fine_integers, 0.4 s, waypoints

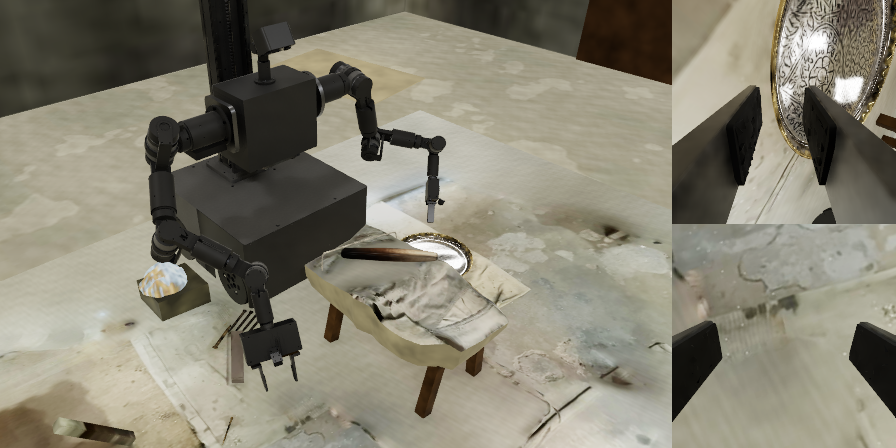R 573 -416 129, 45 -12 -88, -35 -94 -5, 78. L 268 587 71, 42 -45 -79, 53 -58 61, 24. Camera 1510 -1046 1425, -62 55 -56, 67 75 0
57318,-41612,12929,29611,-5532,7418,7803,26798,58698,7103,23406,9083,3167,2355

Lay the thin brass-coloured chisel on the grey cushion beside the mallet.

53695,-56404,4576,27766,-8412,7493,7707,26802,58688,7103,23411,9069,3173,2416
